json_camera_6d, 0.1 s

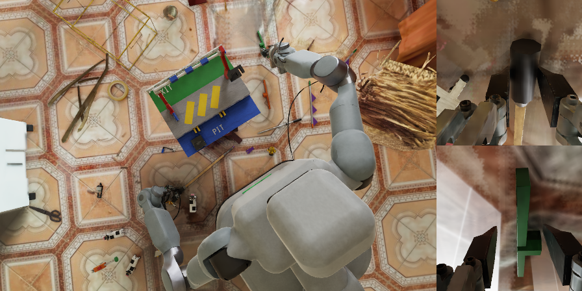R 251 -520 1547, -17 -44 88, -93 36 0, 42. L -202 240 1508, 31 4 95, -64 -73 24, 23. Camera 1533, 0 -5 -100
{"right": {"position": [0.251, -0.520, 1.547], "rotation": [0.315, 0.825, 0.468, -0.934, 0.358, -0.001], "gripper": 0.042}, "left": {"position": [-0.202, 0.240, 1.508], "rotation": [-0.702, 0.684, 0.197, -0.641, -0.728, 0.243], "gripper": 0.023}}

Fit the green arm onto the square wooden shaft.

{"right": {"position": [0.250, -0.519, 1.547], "rotation": [0.315, 0.826, 0.467, -0.934, 0.358, -0.003], "gripper": 0.037}, "left": {"position": [-0.202, 0.240, 1.508], "rotation": [-0.703, 0.684, 0.196, -0.641, -0.728, 0.243], "gripper": 0.000}}
